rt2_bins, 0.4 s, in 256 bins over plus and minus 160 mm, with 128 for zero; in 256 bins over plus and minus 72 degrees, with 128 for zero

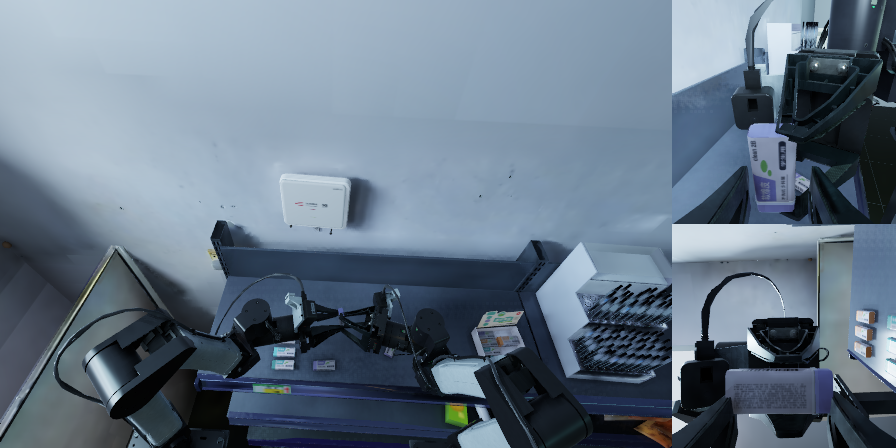R 233 -46 168, 22 98 -1, -1 -1 -100, 52. L 239 -25 165, 23 -97 -2, -97 -23 1, 35. Camera -110 -20 887, 67 1 -75, 4 -100 3

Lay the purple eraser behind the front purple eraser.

0 128 128 128 128 128 128 148 129 128 127 128 127 130 232
